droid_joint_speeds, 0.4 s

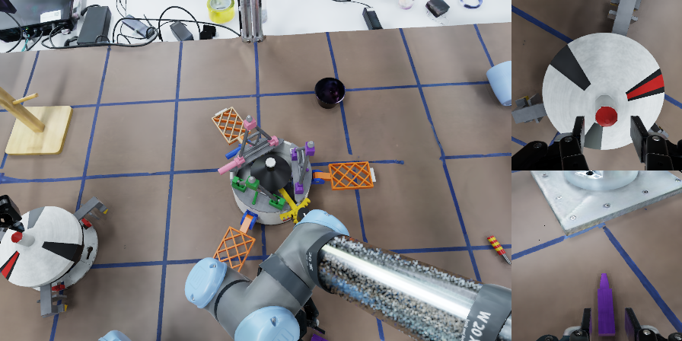R joints 137 -72 119 -94 -101 169, 138 -97 37, -31 -61 -73, -89 45 0, 34. L joints -49 -74 -126 -69 89 -169, 351 504 182, 0 0 -100, -51 86 0, 46. Camera 171 -8 803, 42 2 -91, -4 -100 -4

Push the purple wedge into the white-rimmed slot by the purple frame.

[-0.01, 0.02, 0.02, -0.04, -0.01, -0.01, 0.61, 0.00, 0.00, 0.00, 0.00, 0.00, 0.00, 0.48]
